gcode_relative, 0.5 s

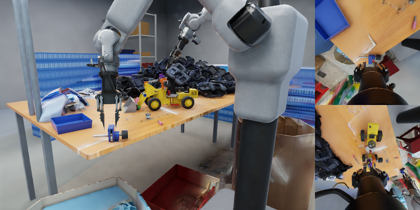R 539 -71 236, 30 43 -85, -83 55 -2, 16. L 333 475 59, -20 17 -96, -62 -79 -1, 36. Camera -249 853 295, 67 -71 -23, -73 -68 0

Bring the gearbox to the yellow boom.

T1 G91 G1 X0.0 Y0.0 Z0.0 A0.0 B0.0 C0.0 S15.5
T2 G91 G1 X-0.8 Y0.9 Z-3.7 A-0.2 B0.1 C0.1 S0.0
